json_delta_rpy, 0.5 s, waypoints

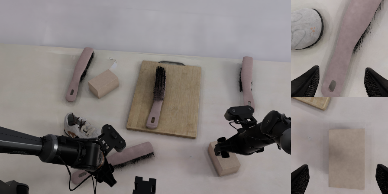R 260 -228 98, 25 29 -93, 37 -91 -18, 83. L 171 150 85, 37 6 -93, -59 -75 -28, 56. Camera -222 -38 885, 63 8 -77, 13 -99 0

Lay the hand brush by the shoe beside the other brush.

{"right": {"rotation": {"roll": 0.1, "pitch": 0.0, "yaw": -0.1}, "grip": 0.84}, "left": {"position": {"x": -30.7, "y": 31.6, "z": -18.3}, "rotation": {"roll": 9.5, "pitch": -7.4, "yaw": -19.3}, "grip": 0.52}}
